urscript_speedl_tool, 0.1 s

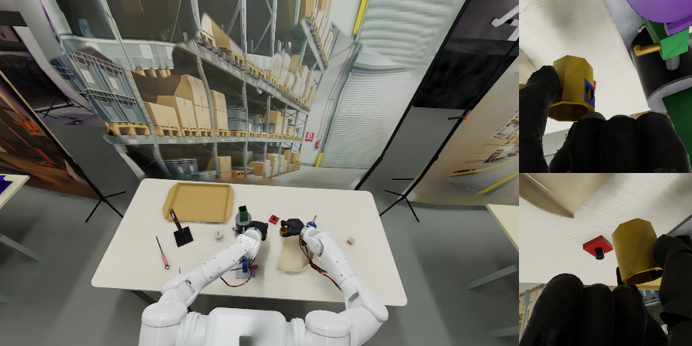R 170 1141 585, -73 68 -4, 5 -1 -100, 37, tips 8 -113 206, 12 -162 200, -3 -123 128, 10 -123 116, 29 -121 107. L 50 1118 551, 41 91 2, -9 2 100, 36, tips -8 121 222, -7 165 205, -14 122 126, 0 125 114, 14 123 106. Camera 1255, 2 75 66, 100 -3 0

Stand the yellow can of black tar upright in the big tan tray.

speedl(in_tool([-0.058, 0.005, 0.140, 0.00, 0.00, 0.00]), a=5) # right
rq_move(170) # right
set_thumb([0.000, 0.000, 0.000]) # right
set_index([0.000, 0.000, 0.000]) # right
set_middle([0.000, 0.000, 0.000]) # right
set_ring([0.000, 0.000, 0.000]) # right
set_little([0.000, 0.000, 0.000]) # right
speedl(in_tool([0.042, -0.008, -0.125, -0.03, 0.00, -0.01]), a=5) # left
rq_move(168) # left
set_thumb([0.000, 0.000, 0.000]) # left
set_index([0.000, 0.000, 0.000]) # left
set_middle([0.000, 0.000, 0.000]) # left
set_ring([0.000, 0.000, 0.000]) # left
set_little([0.000, 0.000, 0.000]) # left
